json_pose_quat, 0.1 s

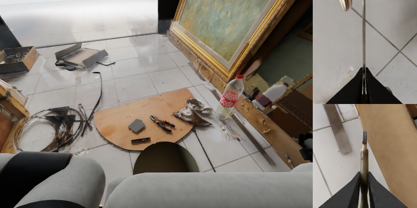R 277 -560 78, 53 -24 -81, -12 -97 21, 13. L 195 403 74, -14 -21 -97, -85 53 1, 5. Base. Camera 64 61 731, 69 0 -72, 0 -100 0
{"right": {"position": [0.277, -0.560, 0.078], "rotation": [0.118, 0.951, -0.028, 0.283], "gripper": 0.013}, "left": {"position": [0.195, 0.403, 0.074], "rotation": [0.111, 0.481, -0.868, 0.057], "gripper": 0.005}, "base": [0.000, 0.000, 0.000]}

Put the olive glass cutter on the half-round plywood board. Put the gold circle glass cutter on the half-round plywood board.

{"right": {"position": [0.278, -0.561, 0.092], "rotation": [0.125, 0.949, -0.024, 0.288], "gripper": 0.006}, "left": {"position": [0.201, 0.409, 0.087], "rotation": [0.105, 0.478, -0.871, 0.052], "gripper": 0.000}}
